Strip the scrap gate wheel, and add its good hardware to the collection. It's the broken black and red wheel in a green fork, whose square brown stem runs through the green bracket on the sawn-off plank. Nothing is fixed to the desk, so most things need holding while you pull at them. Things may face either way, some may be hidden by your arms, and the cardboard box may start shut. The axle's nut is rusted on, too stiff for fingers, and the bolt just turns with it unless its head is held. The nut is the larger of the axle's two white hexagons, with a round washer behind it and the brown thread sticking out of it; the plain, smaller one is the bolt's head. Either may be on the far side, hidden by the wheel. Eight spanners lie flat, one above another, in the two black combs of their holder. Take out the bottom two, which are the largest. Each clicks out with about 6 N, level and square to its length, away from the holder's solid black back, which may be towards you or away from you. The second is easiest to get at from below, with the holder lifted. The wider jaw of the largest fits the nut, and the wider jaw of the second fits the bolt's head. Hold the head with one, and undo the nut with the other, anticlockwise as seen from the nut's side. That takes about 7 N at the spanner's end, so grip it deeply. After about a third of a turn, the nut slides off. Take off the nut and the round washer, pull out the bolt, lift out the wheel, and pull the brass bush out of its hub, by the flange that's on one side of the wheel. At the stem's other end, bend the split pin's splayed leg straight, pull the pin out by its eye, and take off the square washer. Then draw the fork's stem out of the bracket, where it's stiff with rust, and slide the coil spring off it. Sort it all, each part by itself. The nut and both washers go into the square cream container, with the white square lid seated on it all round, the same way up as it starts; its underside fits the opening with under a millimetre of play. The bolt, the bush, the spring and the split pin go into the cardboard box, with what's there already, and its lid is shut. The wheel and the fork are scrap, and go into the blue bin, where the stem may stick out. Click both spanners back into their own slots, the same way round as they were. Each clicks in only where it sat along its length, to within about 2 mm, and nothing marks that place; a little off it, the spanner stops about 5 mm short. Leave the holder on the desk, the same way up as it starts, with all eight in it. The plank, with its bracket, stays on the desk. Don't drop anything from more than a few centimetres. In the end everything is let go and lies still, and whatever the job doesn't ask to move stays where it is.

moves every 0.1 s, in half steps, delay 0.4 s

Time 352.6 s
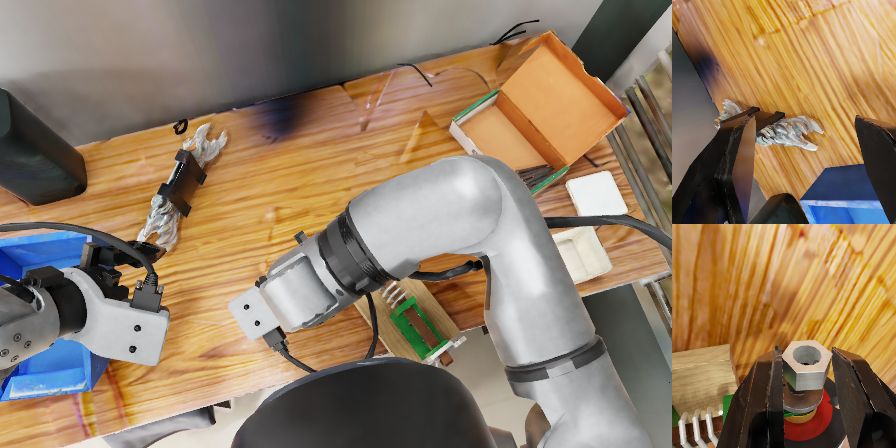C572 R492662287500596529443476579026e523590283 L455639281537584540468552421055e431594216

R504416501
R517428498498498499490
R529468491494496498490
R535496493492494498490
R534496497494492498490
R531496500496492499490e534482503
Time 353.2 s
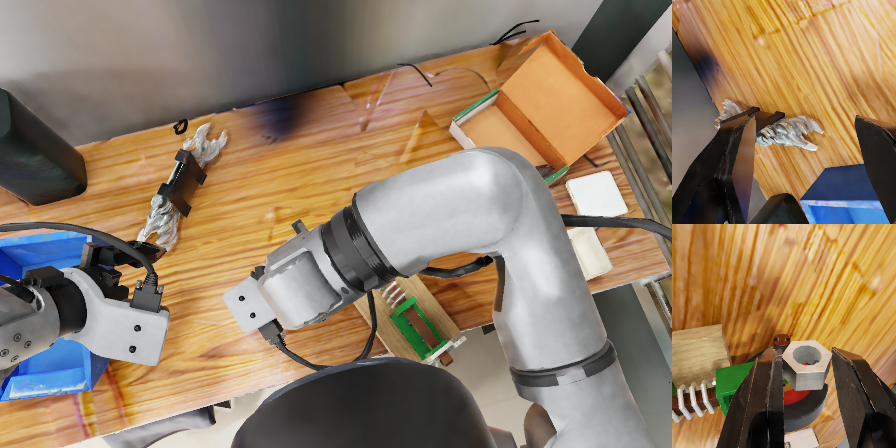C572 R492653288500595531444475579026e524584282 L455639281537584540468552421055e431594216

R535498501496492499490
R531498500496492499490
R533500501496492499490
R531500500499492498490
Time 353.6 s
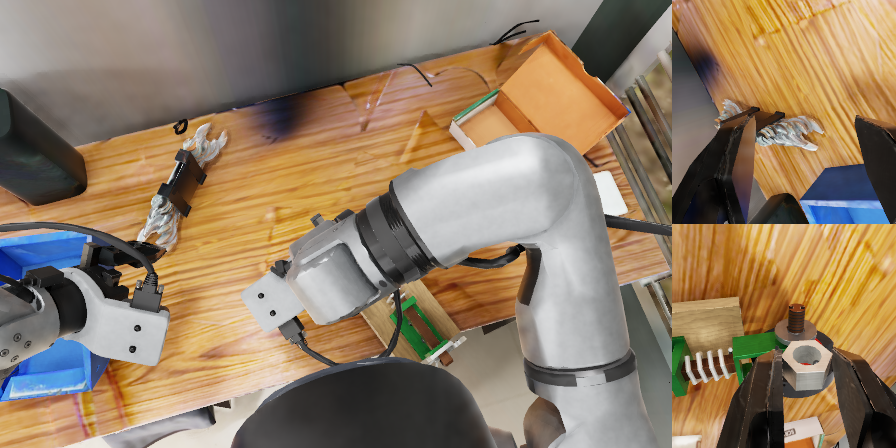C572 R498651287501596527442479578026e530580283 L455639281537584540468552421055e431594216

R534502503498492499490
R535502501498492499490
R534502503496492499490
R535504501497490497490
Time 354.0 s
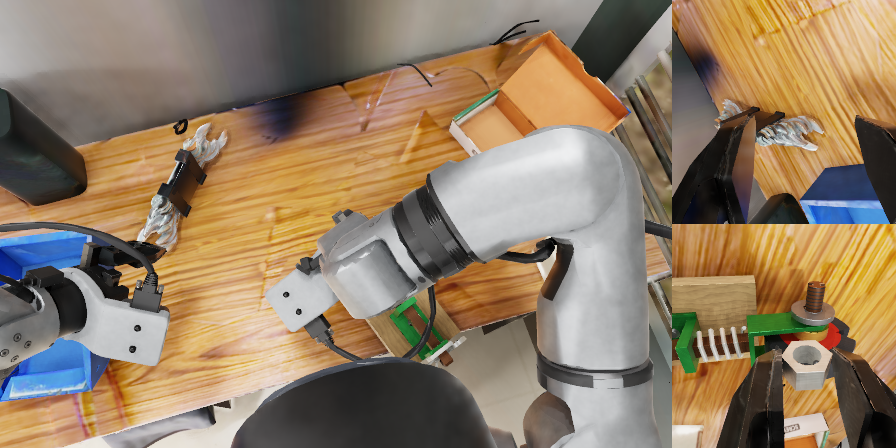C572 R504650287500597524439481577026e536578283 L455639281537584540468552421055e431594216

R534502503497490497490
R533502501499492498490
R531504500498492499490
R533504499496492499490
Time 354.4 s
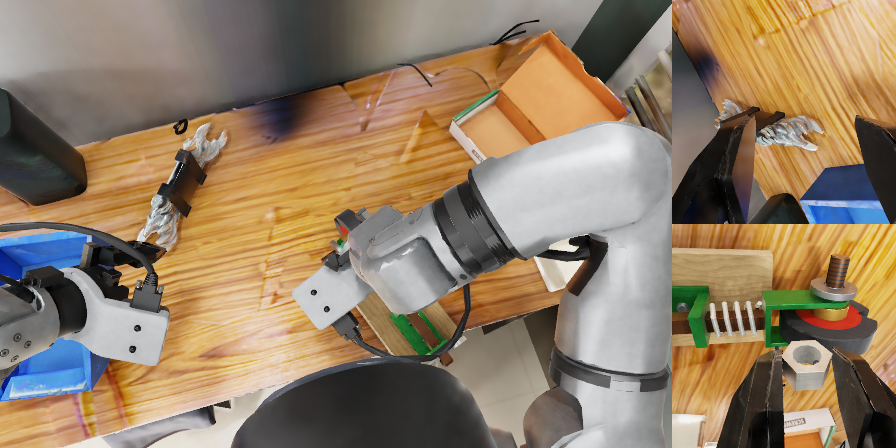C572 R510650288500597522436483575026e543577283 L455639281537584540468552421055e431594216

R535504501496490499490
R535504499497490497490
R535504499497490497490
R535504499497490497490
